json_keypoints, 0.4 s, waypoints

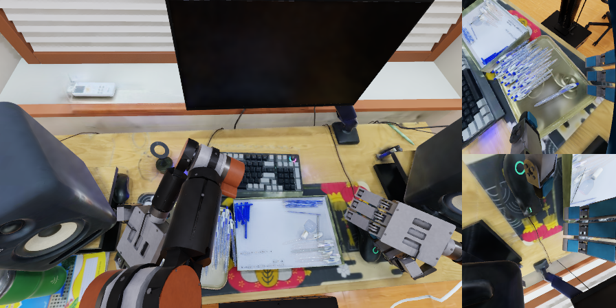R 422 -169 85, 41 -22 -88, -83 -50 -26, 41, tips -99 -61 139, -103 -116 138, -76 -132 134, -50 -148 131. L 413 404 73, 26 -46 -85, -94 6 -32, 131, tips -103 40 146, -149 193 134, -120 211 133, -88 223 132. Camera 303 252 722, 49 -6 -87, -4 -100 5
{"right": {"points": [372.5, -142.2, 190.5, 447.2, -153.9, 92.5, 396.7, -184.4, 76.6], "thumb": [-99.1, -61.1, 138.9], "index": [-102.7, -116.4, 137.9], "middle": [-76.1, -132.1, 134.3], "ring": [-49.9, -148.0, 131.0]}, "left": {"points": [381.1, 459.0, 174.9, 341.4, 408.5, 48.6, 484.0, 399.7, 97.4], "thumb": [-103.2, 40.0, 146.3], "index": [-149.2, 193.0, 134.2], "middle": [-120.1, 210.7, 132.8], "ring": [-88.1, 223.1, 132.4]}}

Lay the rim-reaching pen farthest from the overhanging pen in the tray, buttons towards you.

{"right": {"points": [372.4, -142.3, 190.3, 447.9, -153.5, 92.5, 396.0, -184.8, 76.2], "thumb": [-99.1, -61.3, 138.7], "index": [-102.5, -116.2, 137.8], "middle": [-75.8, -131.6, 134.0], "ring": [-49.6, -147.5, 130.8]}, "left": {"points": [435.3, 445.5, 242.2, 370.1, 404.0, 122.4, 500.6, 339.5, 172.6], "thumb": [-104.1, 39.9, 146.3], "index": [-149.7, 193.8, 133.8], "middle": [-120.3, 211.0, 132.6], "ring": [-88.5, 223.7, 132.1]}}
